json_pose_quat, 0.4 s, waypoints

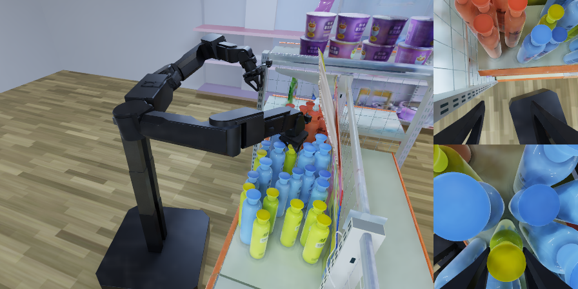R 704 -82 175, 21 23 -95, 72 -69 -1, 38. L 560 238 300, 46 -14 -88, -29 -96 0, 54. Base. Camera 497 -962 770, -10 82 -56, 99 12 0
{"right": {"position": [0.704, -0.082, 0.175], "rotation": [0.066, -0.909, -0.385, -0.146], "gripper": 0.038}, "left": {"position": [0.560, 0.238, 0.300], "rotation": [0.037, 0.958, -0.142, 0.245], "gripper": 0.054}, "base": [0.000, 0.000, 0.000]}

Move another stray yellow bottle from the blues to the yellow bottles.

{"right": {"position": [0.707, -0.082, 0.201], "rotation": [0.068, -0.907, -0.385, -0.159], "gripper": 0.000}, "left": {"position": [0.561, 0.238, 0.300], "rotation": [0.036, 0.958, -0.142, 0.246], "gripper": 0.056}}
